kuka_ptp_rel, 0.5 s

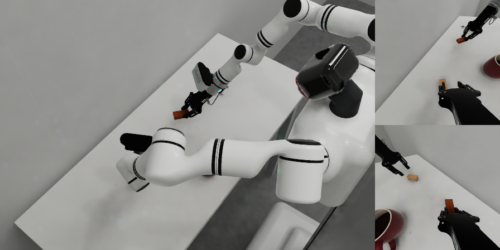R joints 74 93 -9 54 7 3 -84, 486 -60 75, 44 42 -80, 75 -66 7, 28. L joints -66 -76 28 -57 130 26 -47, 450 226 89, 36 -39 -85, -83 -54 -11, 47. Camera -56 662 1199, 36 -48 -80, -80 -59 0

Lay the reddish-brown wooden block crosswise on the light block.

R: PTP_REL {A1 2.33, A2 -4.06, A3 1.56, A4 2.24, A5 -4.77, A6 10.38, A7 -6.18}
R: GRIP(0.0)
L: PTP_REL {A1 -8.95, A2 0.16, A3 4.83, A4 -2.15, A5 5.27, A6 7.21, A7 -4.40}
L: GRIP(48.2)
